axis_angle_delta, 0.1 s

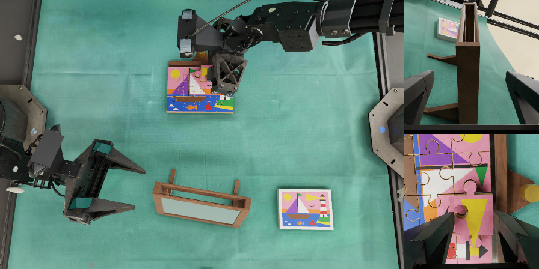R 137 -4 38, 0 39 -92, 100 -3 -1, 34. L -126 136 112, -17 -99 -1, -92 15 36, 64. Camera -133 8 664, 19 1 -98, 1 -100 0

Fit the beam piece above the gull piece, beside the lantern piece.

right position: -0.1 -0.1 -0.5; rotation: -0.78 0.33 0.53 0.2; gripper: 2.4
left position: 0.0 0.0 0.0; rotation: 0.68 -0.40 0.61 0.1; gripper: 6.4
